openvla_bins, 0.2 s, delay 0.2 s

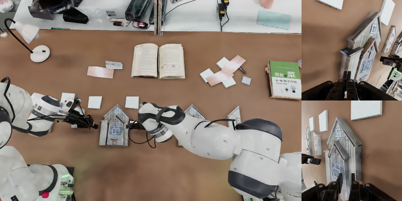R -117 147 1097, -71 26 65, 70 27 66, 21. L -309 145 1105, 73 43 53, 69 -45 -57, 4. Camera 1129, -1 -38 -93

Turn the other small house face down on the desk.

128 131 133 127 129 128 232 127 131 132 126 127 129 184
